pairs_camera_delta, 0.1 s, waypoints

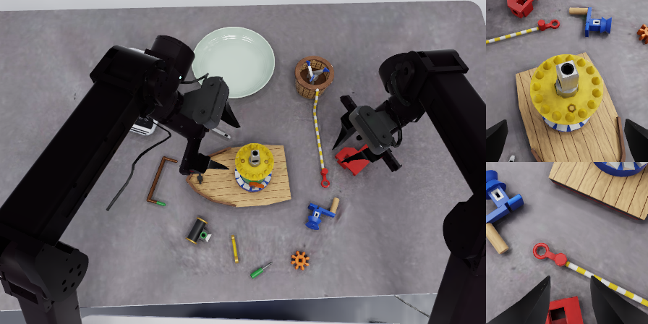R 204 -19 713, -49 50 71, -50 -83 23, 30. L -27 -31 630, 63 39 67, -24 92 -31, 84. Camera 748, 0 -32 -95

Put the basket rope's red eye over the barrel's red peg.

R: position x=-2 y=+12 z=+14 rotation rx=-0.2 ry=+2.5 rz=-4.1 grip=-1 | L: position x=+1 y=+1 z=-2 rotation rx=+0.4 ry=+0.0 rz=+0.3 grip=+1
